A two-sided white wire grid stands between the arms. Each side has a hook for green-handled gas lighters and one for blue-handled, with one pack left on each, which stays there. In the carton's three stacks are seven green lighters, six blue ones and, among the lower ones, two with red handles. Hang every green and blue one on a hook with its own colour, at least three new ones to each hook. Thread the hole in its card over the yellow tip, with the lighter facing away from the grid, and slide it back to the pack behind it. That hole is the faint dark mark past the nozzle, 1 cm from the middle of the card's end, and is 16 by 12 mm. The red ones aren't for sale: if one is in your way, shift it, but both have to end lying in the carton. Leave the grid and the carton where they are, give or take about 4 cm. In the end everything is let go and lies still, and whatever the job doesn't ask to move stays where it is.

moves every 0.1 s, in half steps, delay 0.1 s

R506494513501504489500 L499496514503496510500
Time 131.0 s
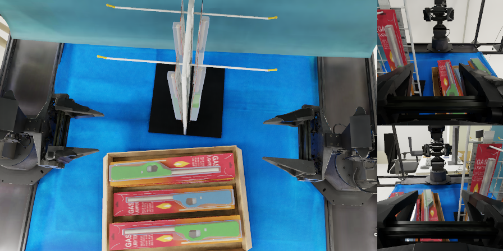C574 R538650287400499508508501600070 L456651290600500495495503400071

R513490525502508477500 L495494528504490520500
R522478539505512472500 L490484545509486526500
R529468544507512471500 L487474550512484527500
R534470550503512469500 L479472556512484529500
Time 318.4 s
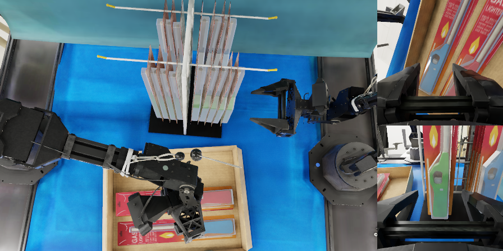C574 R541691320400499508508500600069 L492701244490592462464532588050

L533502480530524483500
L531502481530524483500
L531504484530522483500
L531506484527522483500
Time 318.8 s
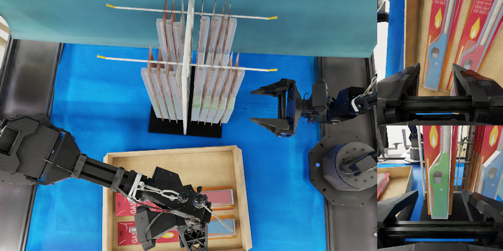C574 R541691320400499508508500600069 L497704242492598483481515597050

L522500489517514486500
L518498490509510489500
L516498494507506489500
L516500494505506491500
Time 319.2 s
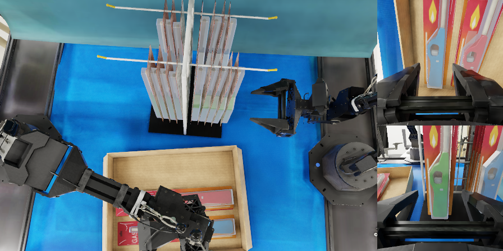C574 R541691320400499508508500600069 L499707241496600495490505599050

L513500494504506492500
L512500490504506492500
L512500490505506491500
L512498490504504492500
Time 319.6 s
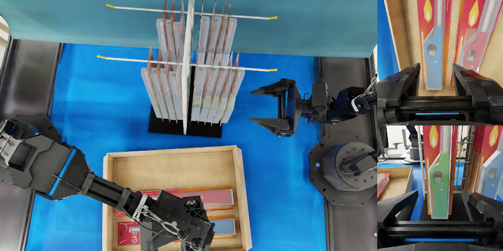C574 R541691320400499508508500600069 L500711241497600499494500600050

L511492491501502492500
L512484493498500491500
L512484495498500494500
L509484495498500494500
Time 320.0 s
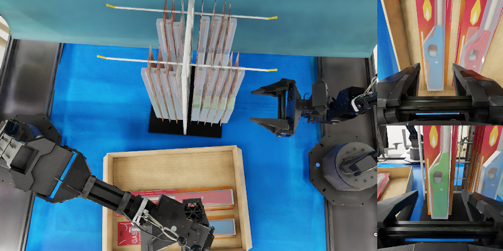C574 R541691320400499508508500600069 L501712240498600501495499600050

L509484495498500494500
L509482495498500494500
L507484496
L506486498
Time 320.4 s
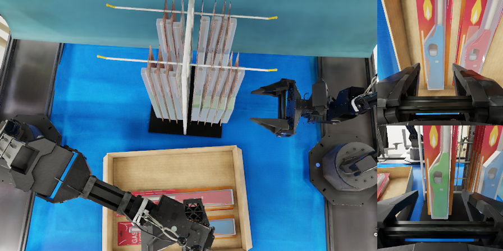C574 R541691320400499508508500600069 L501712240499600501495499600050

L503488497
L503488497
L502490499
L500492500
L500492500
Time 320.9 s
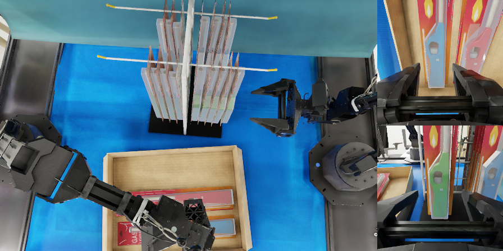C574 R541691320400499508508500600069 L502711240500600501495499600050

L500494500
L500496500
hold
hold
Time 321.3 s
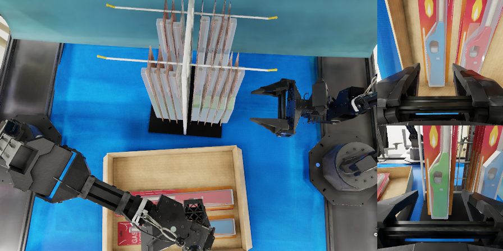C574 R541691320400499508508500600069 L502710240500600501496499600050

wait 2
L502522499499500498500
L506544498497502497500
L503560497
L498564501
L494562502
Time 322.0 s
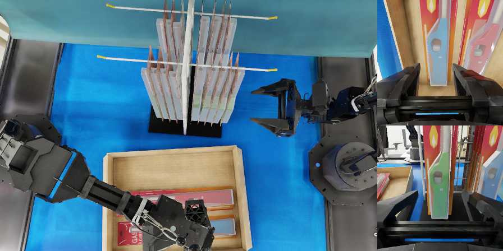C574 R541691320400499508508500600069 L504714239505600498496502600050

L493564504504500507500
L491562505504500507500
L490558503504500507500
L491554505502500506500
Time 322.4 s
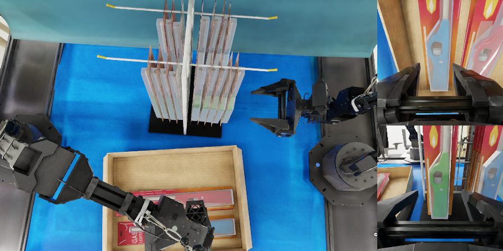C574 R541691320400499508508500600069 L504719239505600498496502600050

L490552503502500506500
L488550505504500507500
L488550505502500509500
L488550505502500509500
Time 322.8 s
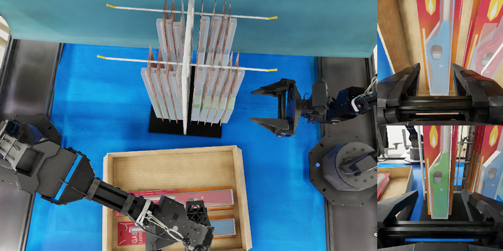C574 R541691320400499508508500600069 L504722239505600498496502600050

L488546505504500507500
L490540506504500507500
L487536506504500507500
L488534505502500506500
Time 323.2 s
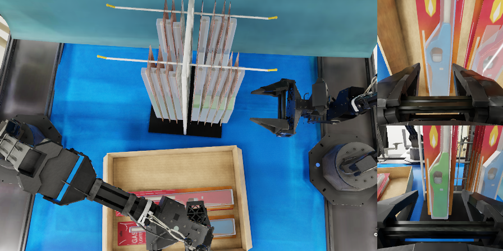C574 R541691320400499508508500600069 L504723239505600498496502600050

L490534506502500506500
L490532506502500506500
L491526505502500506500
L494516502
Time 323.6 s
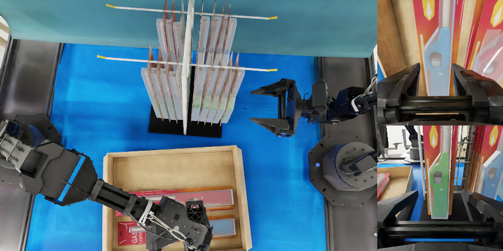C574 R541691320400499508508500600069 L503726239503600499496501600050

L497508503
L498504501
hold
hold
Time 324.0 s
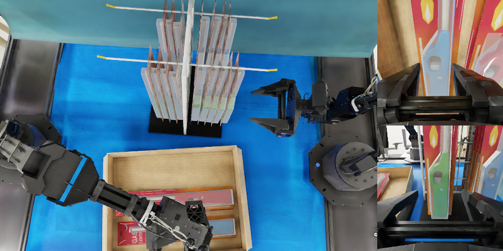C574 R541691320400499508508500600069 L503727239502600499496501600050

L497466500
L497430500501502502500
L502398499
L509370495499502496500
L513396494496500493500
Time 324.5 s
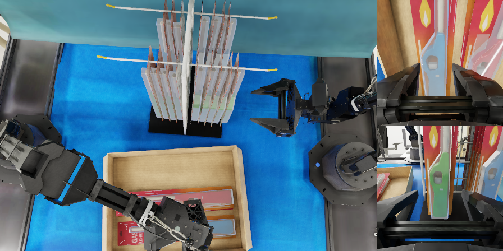C574 R541691320400499508508500600069 L501721240497600502496498600050

L510436497496500493500
L510460497496500493500
L509466495496500493500
L510464494496500493500
